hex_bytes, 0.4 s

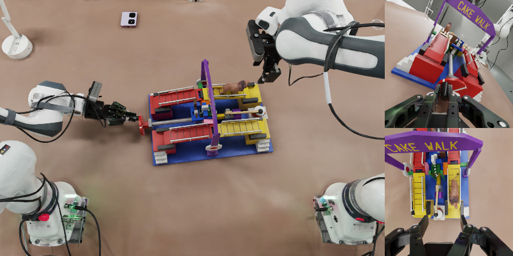R 216 761 486, -18 98 -6, -14 4 99, 66. L -241 950 403, 94 34 -8, 11 -52 -85, 17. Camera 1027, -1 94 35, 100 1 0

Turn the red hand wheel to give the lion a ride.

8008008008008008003B17A88F58267FA7FA7FFFFF
